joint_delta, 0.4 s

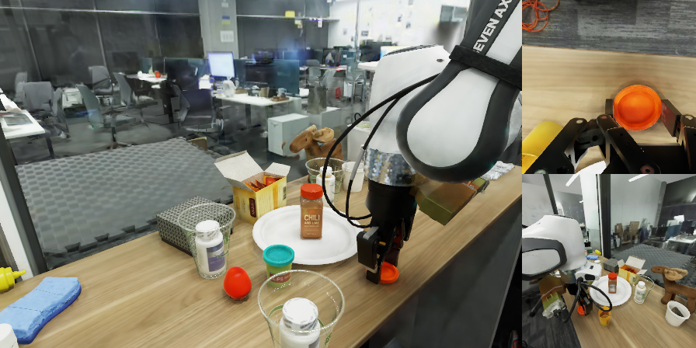R joints -2 16 -2 -144 -1 161 2, 463 -31 12, 0 -1 -100, 9 100 -1, 50. Camera 298 433 368, 64 -68 -37, -74 -67 -4

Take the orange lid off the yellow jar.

R501500499500500500500519
